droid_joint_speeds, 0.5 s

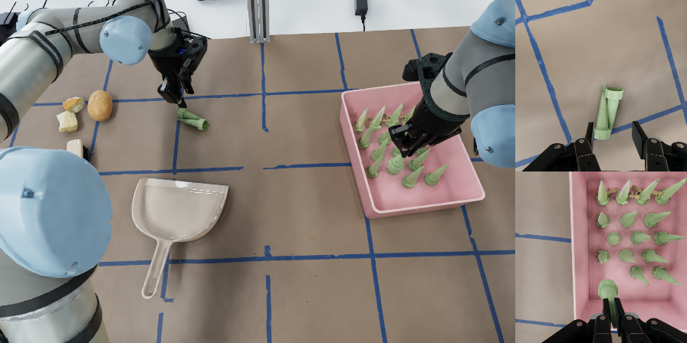R joints 82 -89 111 -112 -88 -14, 487 -295 195, 0 4 -100, 10 -99 -4, 10. L joints -92 -131 -67 -79 86 105, 712 194 105, -13 -8 -99, -95 30 10, 48. Camera 177 -14 797, 42 3 -91, -2 -100 -5

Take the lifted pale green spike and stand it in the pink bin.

[0.01, 0.00, 0.00, 0.00, -0.01, 0.00, 1.00, 0.00, -0.04, 0.06, -0.04, 0.05, 0.01, 0.45]
